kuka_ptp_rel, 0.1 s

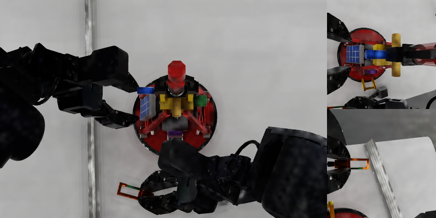R joints -33 -38 70 -105 -38 40 19, 300 31 70, 1 68 -73, 94 -27 -23, 16. L joints -39 32 -49 -90 -5 31 -69, 458 50 155, -4 -57 -82, -100 8 0, 46. Camera 203 11 1071, 25 -2 -97, -8 -100 0

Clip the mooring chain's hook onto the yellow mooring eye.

R: PTP_REL {A1 3.13, A2 -1.32, A3 -2.85, A4 0.59, A5 -4.37, A6 -2.66, A7 -0.11}
R: GRIP(0.0)
L: GRIP(46.5)
